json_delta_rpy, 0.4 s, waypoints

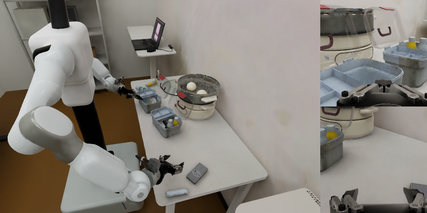R 455 -417 92, 66 59 -46, 69 -72 6, 80. L 353 147 98, 79 -58 -20, -59 -81 -1, 0. Camera 268 -931 822, 16 79 -59, 98 -20 0

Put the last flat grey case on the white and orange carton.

{"right": {"position": {"x": 20.1, "y": -102.9, "z": -32.1}, "rotation": {"roll": 5.3, "pitch": -0.2, "yaw": -10.8}, "grip": 0.90}}
